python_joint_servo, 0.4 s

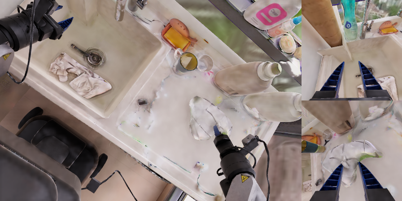R joints -25 -96 34 -81 61 -42 91, 451 -489 102, 55 17 -82, -22 -92 -33, 44. L joints -3 10 6 -138 -167 -78 -84, 440 230 110, 82 -9 -56, -14 -99 -4, 46. Camera 245 -72 848, 18 -16 -97, 58 -78 24
right.servo_j([-0.432, -1.674, 0.592, -1.418, 1.061, -0.725, 1.593])
right.gripper.move(0.044)
left.servo_j([-0.060, 0.172, 0.106, -2.412, -2.906, -1.369, -1.473])
left.gripper.move(0.046)

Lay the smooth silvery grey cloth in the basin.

right.servo_j([-0.463, -1.710, 0.539, -1.470, 1.021, -0.883, 1.395])
right.gripper.move(0.000)
